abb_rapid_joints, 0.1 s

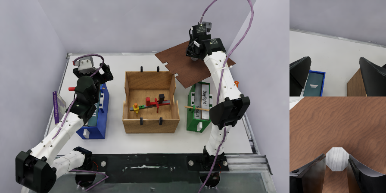R joints 13 110 124 -58 22 18, 479 -252 292, 73 -22 -64, -27 -96 3, 32. L joints -23 61 47 15 -25 -12, 372 224 310, 100 5 0, 5 -98 21, 86. Camera -162 15 944, 51 -1 -86, -1 -100 0
T_ROB_R: MoveAbsJ [13.2,110.0,123.9,-58.0,21.9,18.2], vmax, fine, tool0;
T_ROB_R: g_MoveTo 31.9;
T_ROB_L: MoveAbsJ [-22.9,61.0,46.5,14.8,-25.4,-11.8], vmax, fine, tool0;
T_ROB_L: g_MoveTo 86.2;

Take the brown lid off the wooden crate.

T_ROB_R: MoveAbsJ [9.5,112.4,124.5,-52.1,25.0,19.9], vmax, fine, tool0;
T_ROB_R: g_MoveTo 0.0;
